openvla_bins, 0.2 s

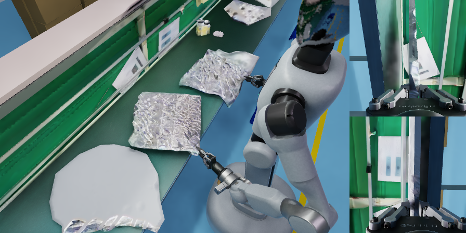R 474 -267 1644, -90 -34 29, 1 64 77, 15. L 116 167 1245, -64 -59 49, 0 -64 -77, 15. Camera 1119, 0 -64 -77

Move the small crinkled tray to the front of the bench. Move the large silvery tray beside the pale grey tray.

113 140 117 129 127 127 0 114 138 120 128 118 116 0
